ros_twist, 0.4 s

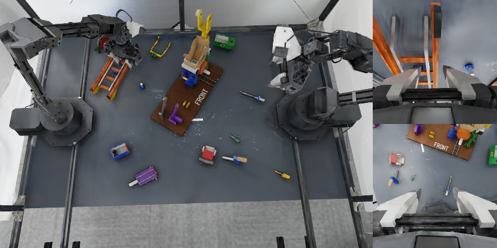R 39 -268 298, 10 48 -87, 98 -20 0, 62. L 230 246 50, -21 12 -97, -44 -90 -1, 43. Camera -319 -13 968, 30 1 -95, -2 -100 -1

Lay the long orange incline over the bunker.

right_twist: {linear: {x: 0.000, y: 0.000, z: 0.000}, angular: {x: 0.00, y: 0.00, z: 0.00}}
right_gripper: {position: 0.062}
left_twist: {linear: {x: -0.005, y: 0.004, z: -0.021}, angular: {x: 0.00, y: 0.00, z: 0.00}}
left_gripper: {position: 0.044}
